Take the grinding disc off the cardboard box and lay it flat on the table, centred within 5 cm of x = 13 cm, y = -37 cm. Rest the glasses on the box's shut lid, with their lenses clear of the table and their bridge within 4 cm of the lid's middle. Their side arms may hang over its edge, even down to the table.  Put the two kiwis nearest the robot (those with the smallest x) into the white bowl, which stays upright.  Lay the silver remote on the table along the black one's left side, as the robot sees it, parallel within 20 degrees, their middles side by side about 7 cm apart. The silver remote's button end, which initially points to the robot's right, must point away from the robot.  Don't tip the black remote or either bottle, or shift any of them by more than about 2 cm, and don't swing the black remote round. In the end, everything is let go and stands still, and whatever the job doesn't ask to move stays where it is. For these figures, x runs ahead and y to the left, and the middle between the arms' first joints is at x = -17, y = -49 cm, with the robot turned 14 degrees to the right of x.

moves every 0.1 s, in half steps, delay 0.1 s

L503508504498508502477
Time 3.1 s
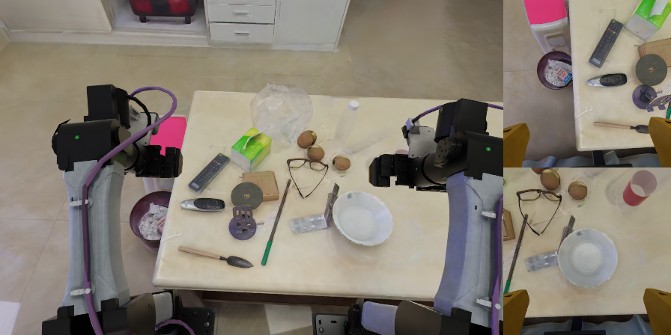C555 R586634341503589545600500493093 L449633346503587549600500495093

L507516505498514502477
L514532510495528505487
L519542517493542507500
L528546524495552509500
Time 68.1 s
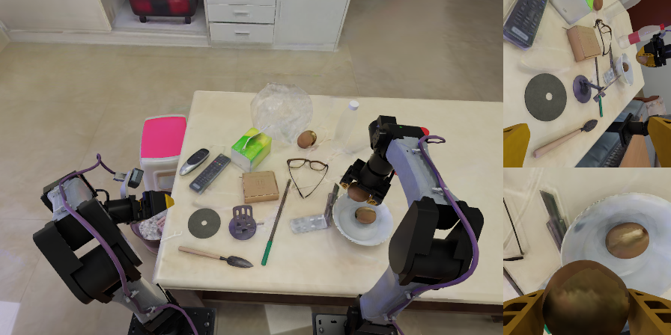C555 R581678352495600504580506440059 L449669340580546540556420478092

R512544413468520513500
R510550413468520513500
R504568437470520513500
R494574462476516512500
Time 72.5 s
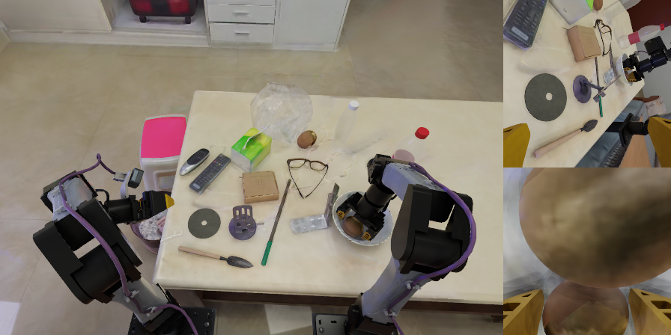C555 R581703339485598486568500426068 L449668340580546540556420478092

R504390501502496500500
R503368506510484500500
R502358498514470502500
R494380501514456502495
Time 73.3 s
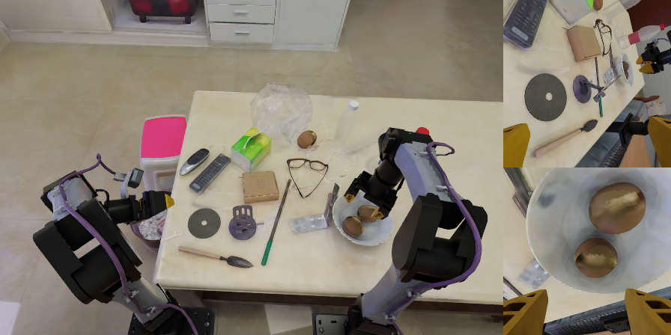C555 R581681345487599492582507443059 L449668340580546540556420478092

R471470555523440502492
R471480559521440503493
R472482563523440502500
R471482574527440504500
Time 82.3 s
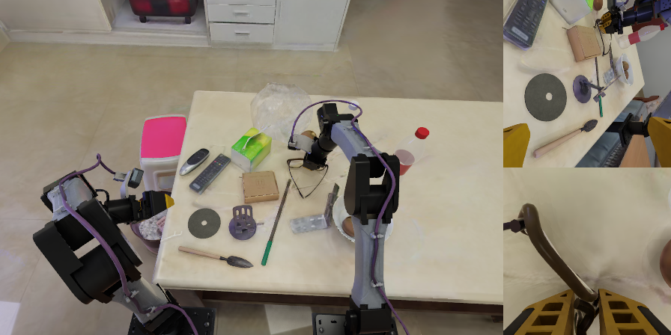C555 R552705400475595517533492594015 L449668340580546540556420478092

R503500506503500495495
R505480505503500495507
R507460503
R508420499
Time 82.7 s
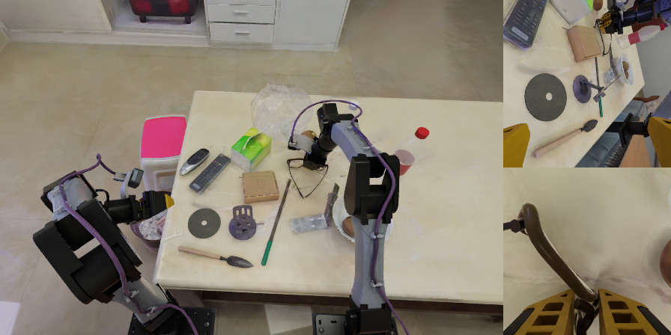C555 R552705400475595517533492594015 L449668340580546540556420478092

R512380496503498495500
R511376492503498495500
R514388486
R514432475
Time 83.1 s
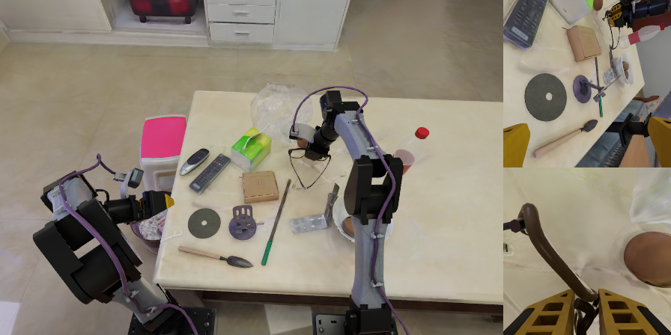C555 R552692403475595520532489594015 L449668340580546540556420478092

R512456476495500495500
R511468482
R513468490
R512466496505500495500
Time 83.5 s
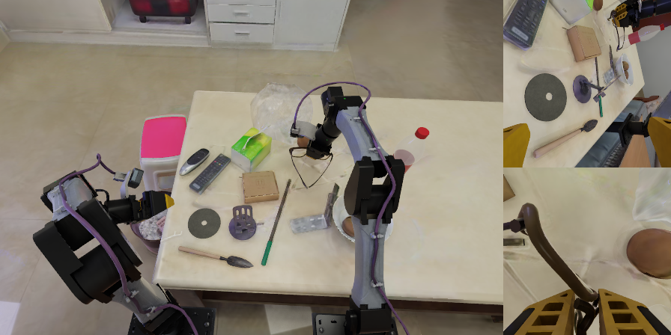C555 R552689400475596516532492594015 L449668340580546540556420478092

R512466498505500495500
R512466498505500495500
R512466498505500495500
R512466498505500495500
R512466498505500495500
R510468500508500497500
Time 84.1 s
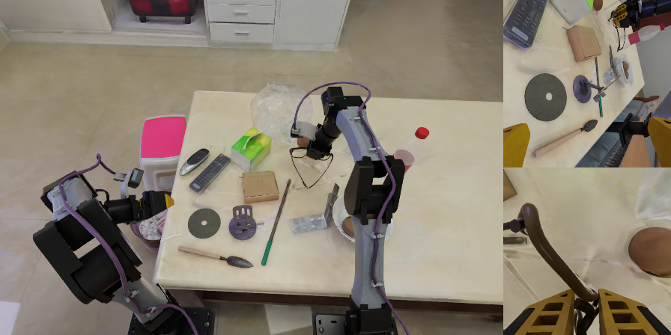C555 R552689400476596516532493594015 L449668340580546540556420478092

R506470501508500497500
R504474501506500499500
R502476500
R504478501
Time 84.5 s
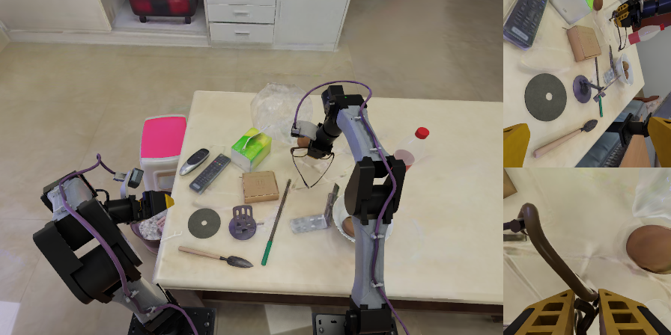C555 R553688400477596516532492594015 L449668340580546540556420478092

R502478502
R502478502
R500478502
R500478502
R500478502
R502478502
R500478502
R500480502
R500480502
R502480502
R500466502508506499500
R496454501510512498500
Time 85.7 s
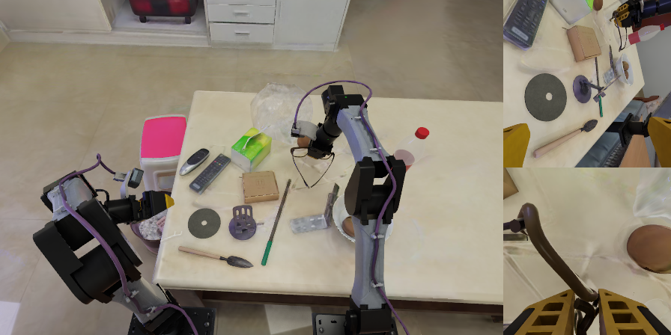C555 R553688399477596516532492595015 L449668340580546540556420478092

R478448491512526498500
R460450480513538496500
R434468468515546495500
R417482475520550497500
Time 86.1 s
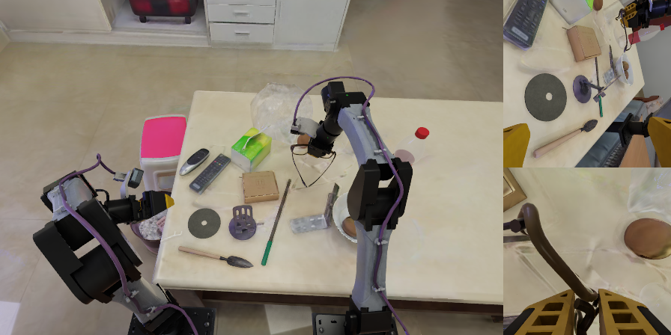C555 R551681395482596520540488591015 L449668340580546540556420478092

R439494496520544499500
R446498505522548498500
R446500503524552498500
R457502499522546498500
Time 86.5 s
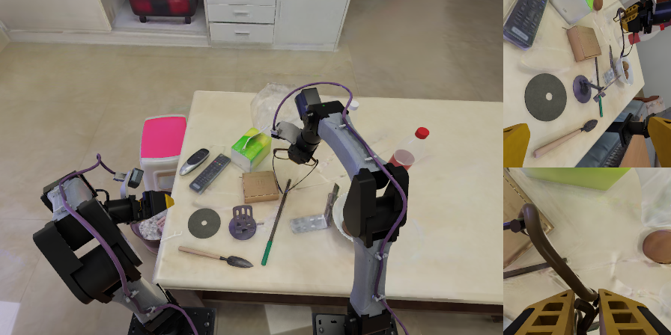C555 R539680389489596527553483583015 L449668340580546540556420478092

R442494493524546498500
R434490493526548500500
R449492496524546500500
R444498491524548500500
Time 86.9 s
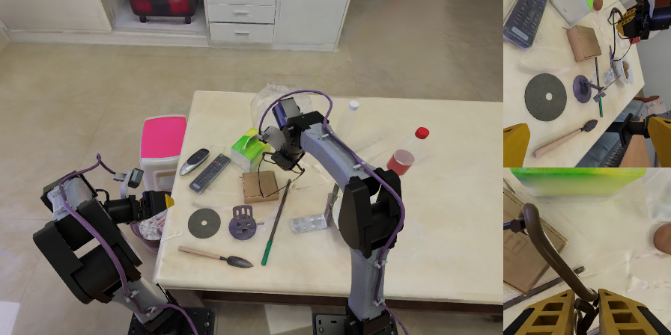C555 R529680384497594533565477572015 L449668340580546540556420478092

R443500489524552498500
R456500493524546498500
R452512490524548498500
R456526489522552498500
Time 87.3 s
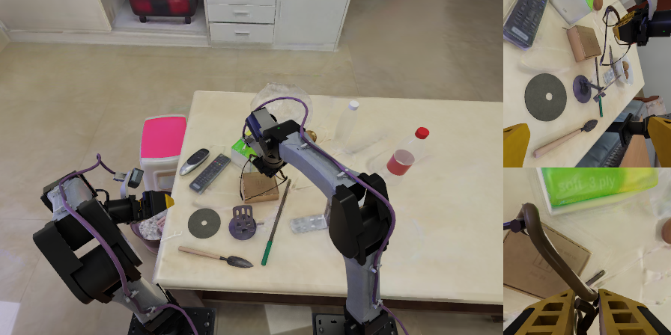C555 R519680380506592539575470559015 L449668340580546540556420478092

R473530496520546499500
R484552503516538497500
R500570510512534496500
R506584513509530494500
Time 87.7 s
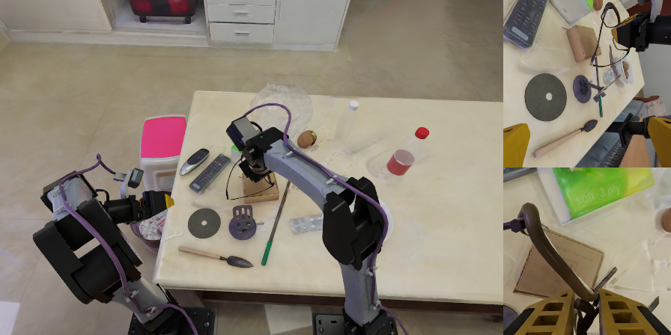C555 R513679377512589545583467544015 L449668340580546540556420478092

R507574515507524495500
R502566514508516497500
R498556514508512499500
R498556512508510499500
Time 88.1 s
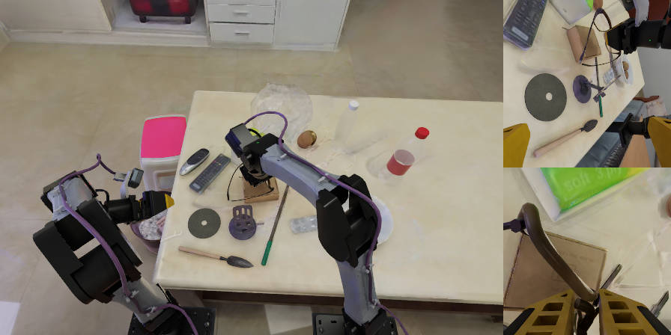C555 R515685377517588544586465537015 L449668340580546540556420478092

R496552513508510497500
R498554512506508497500
R498556511506508497500
R497560509506508497500
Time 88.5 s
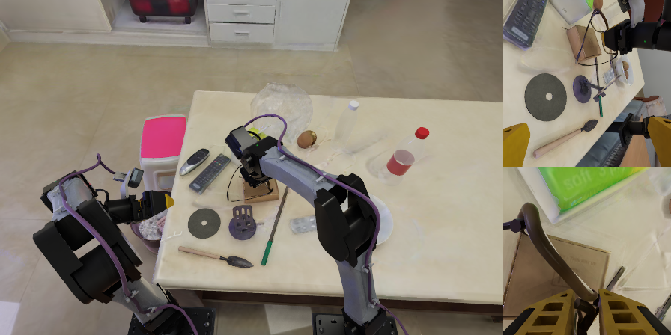C555 R515687377517588545587465535015 L449668340580546540556420478092

R499560508506508497500
R497554509505506495500
R497546509503506495500
R497542509504506497500
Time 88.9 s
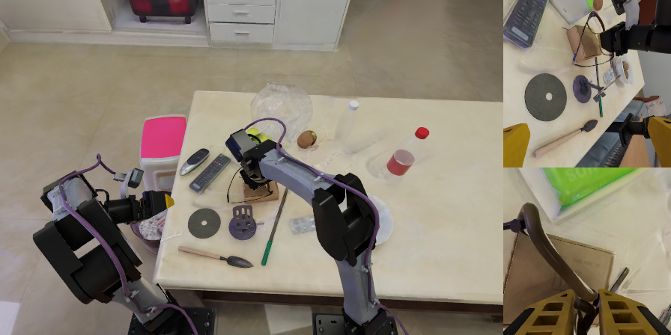C555 R515690377517588545587465535015 L449668340580546540556420478092

R499540508506506497500
R497538509506506497500
R499538508506506497500
R499538506504506497500
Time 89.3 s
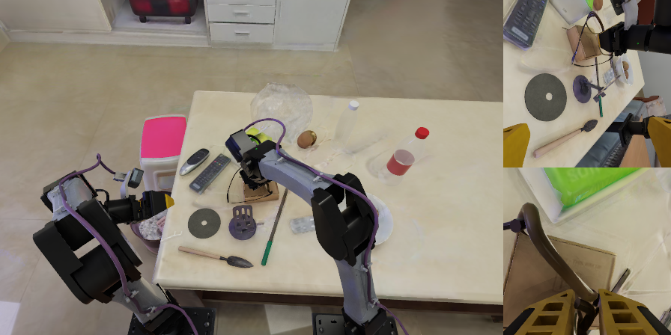C555 R515691378517588545587465535015 L449668340580546540556420478092

R499538506503506495500
R501538506503506495500
R501538506503506495500
R499538506503506495500
R499538506503506495500
R501538506503506495500
R501538506503506495500
R499538506503506495500
R499538506503506495500
R501538506503506495500
R499538506503506495500
R501538506503506495500
R501538506503506495500
R501538506503506495500
R501538506503506495500
R499538506503506495500
R501534504504506497500
R500524502
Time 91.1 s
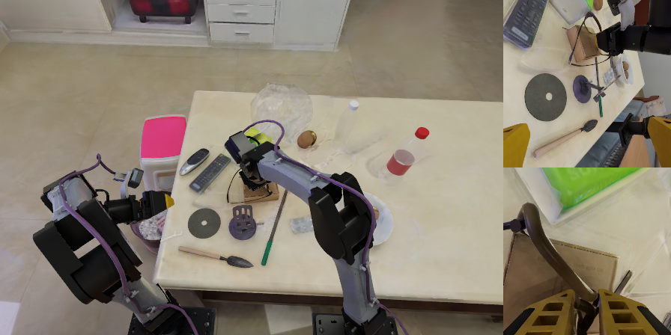C555 R515693378519587545587464534015 L449668340580546540556420478092

R501510504
R499508504
R498508502
R500508502
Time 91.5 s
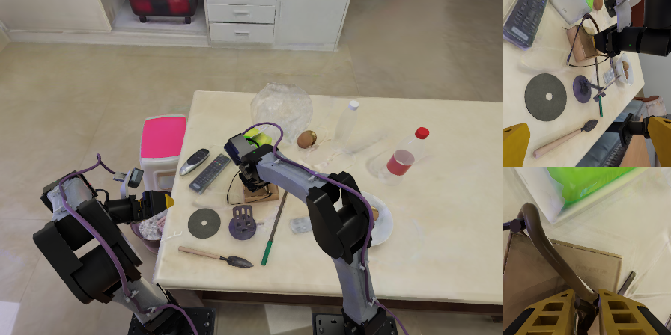C555 R515694378519587545587464533015 L449668340580546540556420478092

R500508502
R500508502
R500508502502502500526
R500508502502502500526
R500508502502502500515
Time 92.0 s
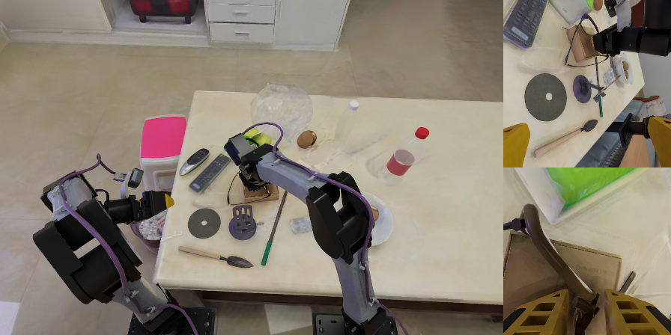C555 R515694378519587545587464533032 L449668340580546540556420478092

R500508502
R500508502
R500508500
R499490494
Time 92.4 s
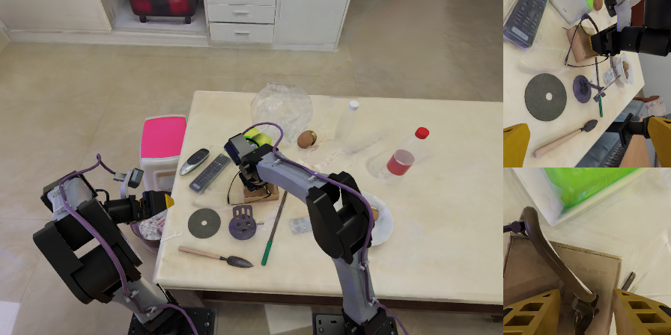C555 R515694379519587546587464532040 L449668340580546540556420478092

R496468488
R493434483
R494402479
R495360483
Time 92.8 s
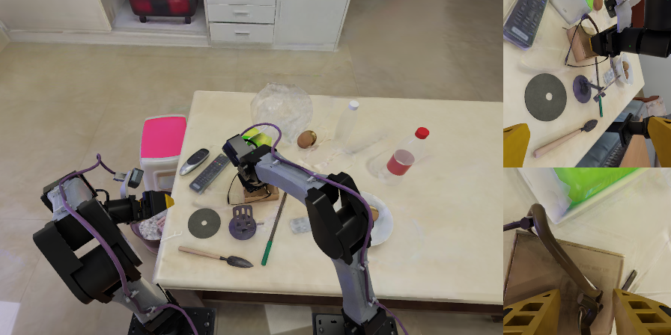C555 R514693377520587545587463532040 L449668340580546540556420478092

R501332484
R509318482504500501540
R518322477506500501540
R523358470502500500534
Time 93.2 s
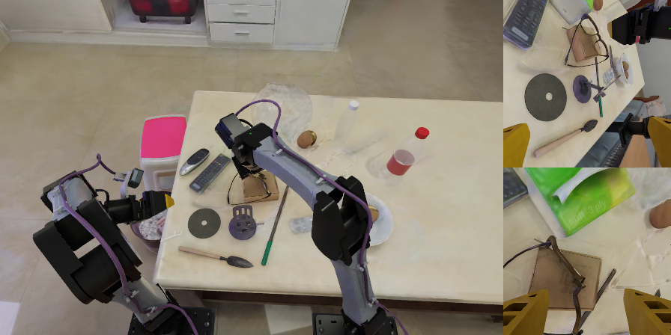C555 R510672380517585549588465531069 L449668340580546540556420478092

R525386468500500498514
R525424468497500496508
R522454472
R518476475495500495500
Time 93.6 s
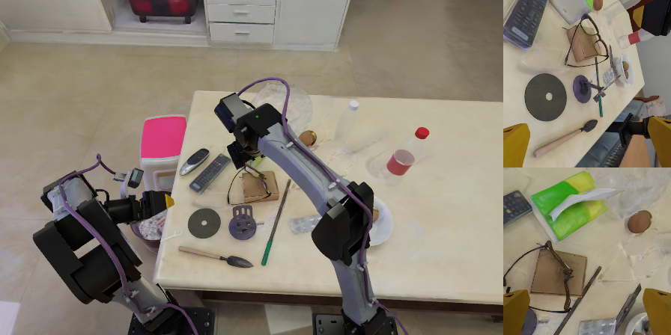C555 R511658379516584551589465530092 L449668340580546540556420478092

R515474479
R512474484
R510472486
R510472486
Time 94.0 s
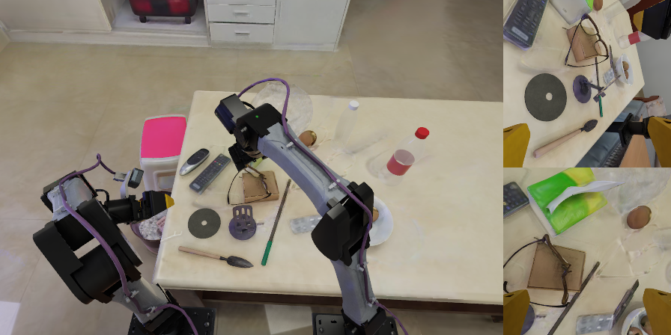C555 R512659377518585549588464531092 L449668340580546540556420478092

R510472486
R508472489
R508472489
R508472489
R508472489
R508472489
R508472489
R508472489
R508472489
R506472489
R505476491
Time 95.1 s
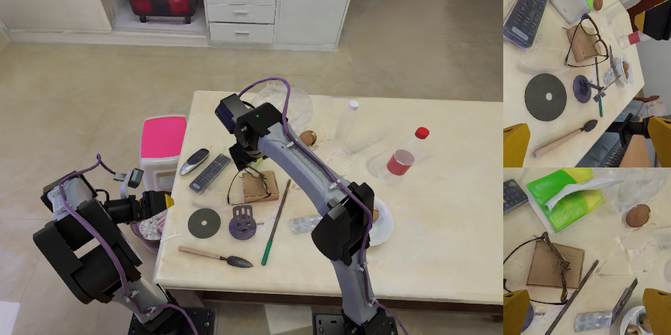C555 R512658377518585549588463531092 L449668340580546540556420478092

R505482493
R505484495
R503484495
R503484495
R504484497
R504484497
R504484497
R504484497
R504484497
R504484497
R504484497
R504484497
R504484497
R504486497
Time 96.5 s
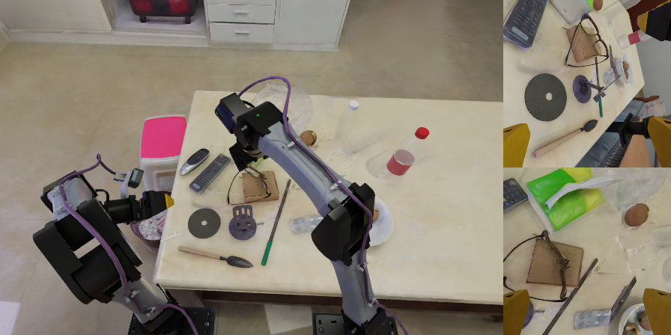C555 R513657376519585549588463531092 L449668340580546540556420478092

R502490498
R502496500
hold
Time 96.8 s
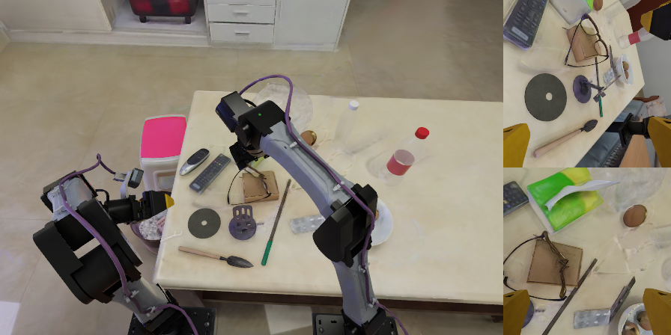C555 R513656376518585550588464531092 L449668340580546540556420478092

done
